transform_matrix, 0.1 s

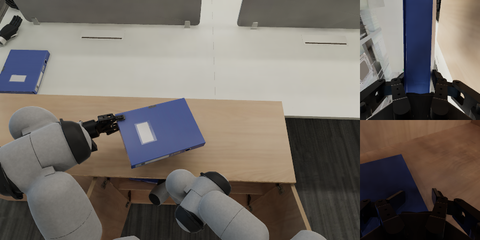R 477 42 51, 66 -40 -64, -50 -86 2, 49. L 524 298 571, 35 -94 0, 0 0 -100, 40. Camera 51 40 1504, 46 2 -89, 3 -100 0
right matrix: 0.562 -0.504 0.655 0.477 -0.309 -0.863 -0.399 0.042 0.767 0.021 -0.641 0.051; gripper: 0.049
left matrix: -0.938 -0.003 0.348 0.524 -0.348 0.000 -0.938 0.298 0.002 -1.000 -0.001 0.571; gripper: 0.040

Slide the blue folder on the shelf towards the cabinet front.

right matrix: 0.544 -0.512 0.665 0.488 -0.333 -0.859 -0.389 0.056 0.770 -0.009 -0.638 0.068
left matrix: -0.937 -0.003 0.348 0.524 -0.348 0.002 -0.937 0.298 0.002 -1.000 -0.003 0.571; gripper: 0.000
